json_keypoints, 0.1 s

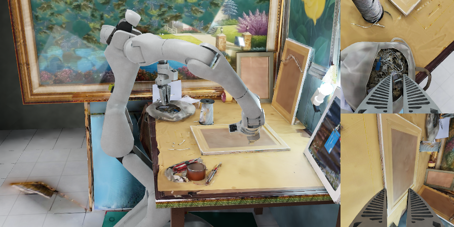R 393 -125 112, 27 77 -58, 1 60 80, 55. L 53 451 105, 6 -4 -100, -73 -68 -1, 25. Base. Camera -174 -1702 823, 11 93 -34, 99 -12 0
{"right": {"points": [360.6, -217.6, 181.8, 392.4, -148.0, 82.0, 392.8, -102.9, 141.8]}, "left": {"points": [46.6, 455.7, 224.9, 36.9, 435.3, 105.0, 69.6, 465.9, 105.4]}, "base": [0.0, 0.0, 0.000]}

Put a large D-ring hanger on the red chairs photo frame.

{"right": {"points": [360.8, -217.7, 181.7, 392.7, -147.9, 82.1, 393.1, -102.8, 142.0]}, "left": {"points": [57.3, 441.3, 226.9, 51.9, 414.8, 108.2, 82.0, 442.4, 107.7]}}
